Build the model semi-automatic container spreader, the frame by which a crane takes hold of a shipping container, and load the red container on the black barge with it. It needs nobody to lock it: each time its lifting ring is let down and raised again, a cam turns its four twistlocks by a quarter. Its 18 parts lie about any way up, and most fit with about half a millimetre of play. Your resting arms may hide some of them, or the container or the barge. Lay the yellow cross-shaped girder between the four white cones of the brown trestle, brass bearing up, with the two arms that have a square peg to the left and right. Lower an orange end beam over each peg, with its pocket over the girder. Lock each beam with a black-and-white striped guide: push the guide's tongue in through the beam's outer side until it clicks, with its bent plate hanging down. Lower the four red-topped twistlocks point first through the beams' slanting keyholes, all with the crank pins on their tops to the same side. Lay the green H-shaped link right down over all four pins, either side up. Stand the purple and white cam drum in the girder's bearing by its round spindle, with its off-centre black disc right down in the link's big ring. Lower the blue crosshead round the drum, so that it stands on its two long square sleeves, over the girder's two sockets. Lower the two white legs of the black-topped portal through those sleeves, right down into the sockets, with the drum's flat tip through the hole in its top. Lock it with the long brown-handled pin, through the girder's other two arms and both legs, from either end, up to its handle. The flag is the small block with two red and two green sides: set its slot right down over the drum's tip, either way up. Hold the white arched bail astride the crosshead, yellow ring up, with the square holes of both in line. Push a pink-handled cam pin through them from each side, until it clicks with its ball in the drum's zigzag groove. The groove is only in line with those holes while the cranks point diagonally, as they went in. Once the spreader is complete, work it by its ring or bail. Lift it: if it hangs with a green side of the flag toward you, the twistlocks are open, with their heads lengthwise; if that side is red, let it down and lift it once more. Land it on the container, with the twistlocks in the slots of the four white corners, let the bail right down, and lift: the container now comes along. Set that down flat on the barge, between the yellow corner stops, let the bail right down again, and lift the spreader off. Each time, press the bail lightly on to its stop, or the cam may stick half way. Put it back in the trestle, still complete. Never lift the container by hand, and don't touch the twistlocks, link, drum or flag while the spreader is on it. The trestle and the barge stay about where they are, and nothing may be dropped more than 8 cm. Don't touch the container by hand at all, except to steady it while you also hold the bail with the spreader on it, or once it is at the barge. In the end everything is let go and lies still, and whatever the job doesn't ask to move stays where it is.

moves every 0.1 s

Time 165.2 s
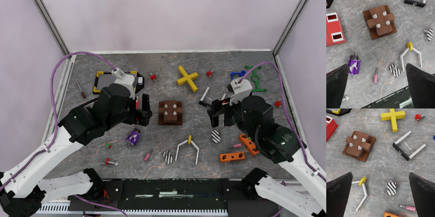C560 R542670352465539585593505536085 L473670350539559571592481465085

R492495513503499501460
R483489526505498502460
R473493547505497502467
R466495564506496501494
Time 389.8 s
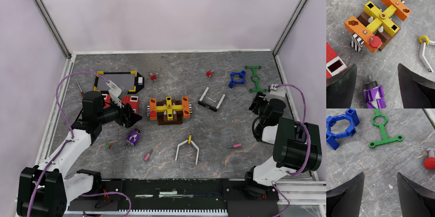C560 R605721389526527593596507472048 L466702364576538553565470430059

R570514480505523490500 L508476507506504495500
R553515479501518492500 L507477509506503496500
R539516480498514495500 L506476510507502496500
R522508489499508496500 L505479510507502496500
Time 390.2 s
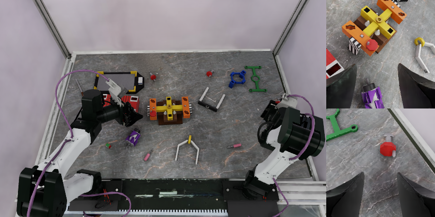C560 R621730382544529585589502454048 L467699365578535553562470428059

R512501495500504496500 L504486507505502497500
R505497500502501496500 L502494505503501499500
R503495501502501496500 L500498504
R503496500501501497500 L499501503
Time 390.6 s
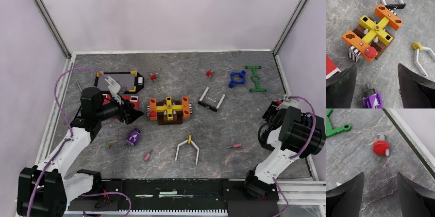C560 R623730381545528585588501452048 L468695366579531552560471426059

R503497500 L499502502
R502498500 L499502501
R502498500 L499502501
hold
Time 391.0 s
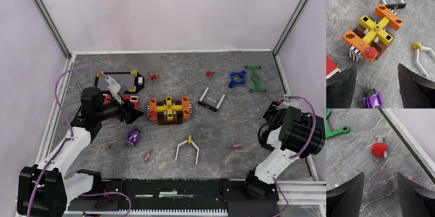C560 R623729381547526584588500452048 L468696366579531552560471426059

hold
hold
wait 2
R502503505
R505505511500500501500
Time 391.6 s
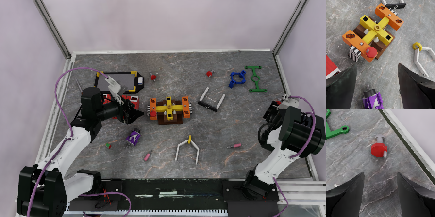C560 R623729381547527584588499452048 L468696366579531552560471426059

R508505517
R511499523503500500500
R513493526505501500500
R512494524504501500500
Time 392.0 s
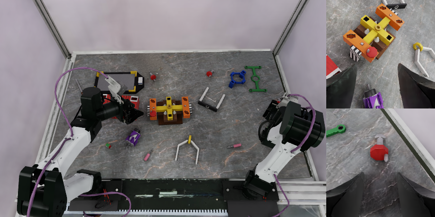C560 R625733385546529584588499452048 L468696366579532553561471426059

R511494521504501500500
R509494518504501500500
R508495515503500500500
R508495515503500500500
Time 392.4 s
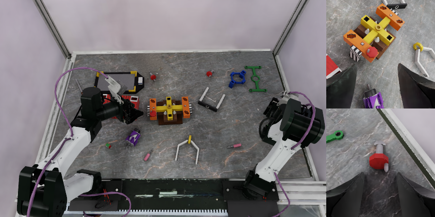C560 R627734388547528584587499451048 L468696367579532553561471426059

R508493516504500500500
R508493515504500500500
R507494514503500500500
R506493511503500500500
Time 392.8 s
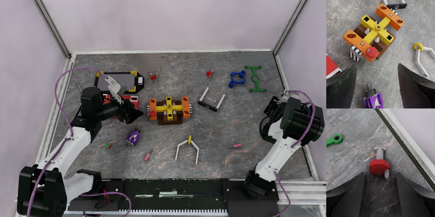C560 R629735391547528584587499451048 L468696367579532553561471426059

R505492510503500500500
R504493508503500500500
R504493508503500501500
R504493508503500501500
R504492508503500500500
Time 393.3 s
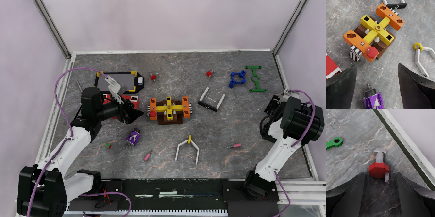C560 R629734392547527584587499451048 L468696366579532553561471426059

R503494506
R501498503
hold
hold
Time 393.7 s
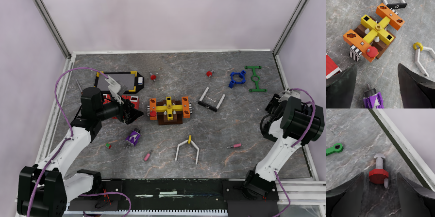C560 R630733393548525584587500451048 L468696366579532553561471426059

R500500500500500501466
R500501500500500501466
R500501500500500501475
R499501500500500500487
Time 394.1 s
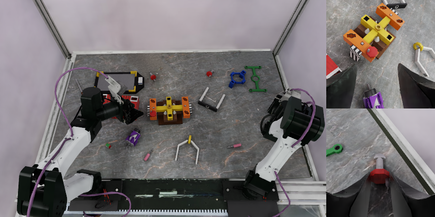C560 R630733393548525584587501451028 L468696366579532553561471426059

R499501500500500500487
R499501500500500500487
hold
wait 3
R495502497494499502490
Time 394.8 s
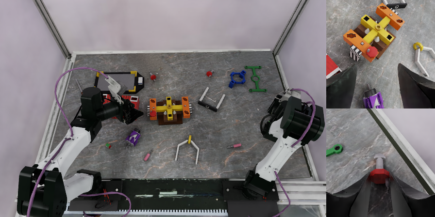C560 R630733393548525584587501450028 L468696366579532553561471426059

R492504493489498504490
R485493491484495503490
R478482487480493501490
R461474485476485496490
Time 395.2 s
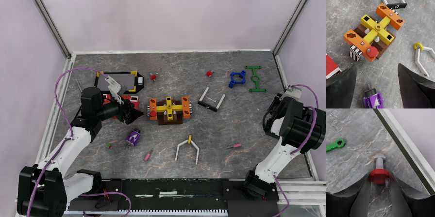C560 R627729391545535582588498453028 L468696366579532553561471426059

R447469485473478491490
R438473483470472486490
R434481479467468484490
R436492485466466481490
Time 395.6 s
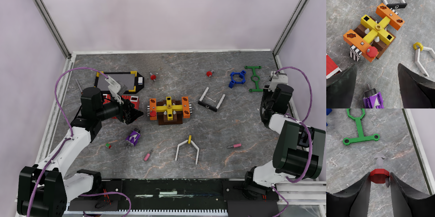C560 R610716391529546584596480478028 L468696366579532553561471426059

R439499492466463480490
R441503497468461479490
R443504496469460478490
R442505491470459478490
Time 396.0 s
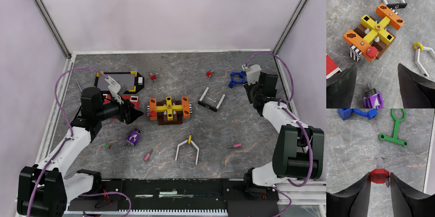C560 R592712394510563577590462520028 L468696366579532553561471426059

R441505487470458478490
R442501482472457478490
R444497478473456479490
R446495472474455479490
